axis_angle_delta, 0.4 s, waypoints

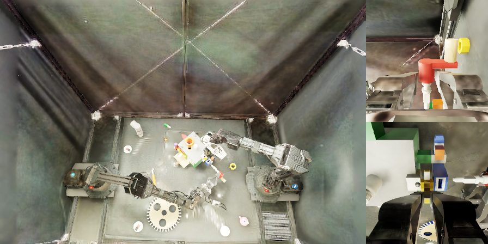R 119 -133 146, -17 18 -97, -73 -68 0, 7. L 28 -197 98, 68 -73 0, 1 0 -100, 21. Camera -223 0 1250, 44 0 -90, 2 -100 1

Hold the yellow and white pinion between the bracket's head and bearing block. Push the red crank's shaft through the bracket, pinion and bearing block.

right position: -0.1 -0.1 -1.9; rotation: -1.00 -0.01 -0.07 0.6; gripper: 0.0
left position: 0.0 0.0 0.0; rotation: 0.85 -0.23 -0.47 0.1; gripper: 0.0
